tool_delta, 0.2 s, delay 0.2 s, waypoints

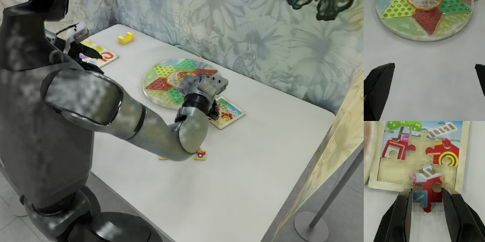R 87 549 592, 38 84 39, 71 1 -71, 28. L -242 452 707, 79 58 19, 25 -1 -97, 81. Camera 579, 0 70 72, 100 0 0

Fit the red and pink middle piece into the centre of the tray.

R522495514494502507495 L500500500499500501501
